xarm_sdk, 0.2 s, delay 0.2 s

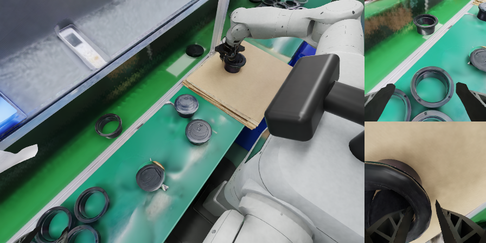R 392 -555 90, 15 -22 -96, 79 61 -1, 31. L 368 451 201, 47 -60 -64, -79 -61 0, 82. Camera 109 197 755, 30 -38 -87, -78 -62 0
right.set_servo_cartesian([391.7, -555.1, 89.7, -179.2, 15.6, 127.6])
right.set_gripper_position(316)
left.set_servo_cartesian([368.0, 450.8, 201.4, -179.8, -49.9, -52.3])
left.set_gripper_position(850)

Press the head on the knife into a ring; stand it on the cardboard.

right.set_servo_cartesian([394.4, -544.6, 146.7, -181.1, 14.6, 126.0])
right.set_gripper_position(317)
left.set_servo_cartesian([368.0, 450.7, 201.4, -179.7, -49.9, -52.4])
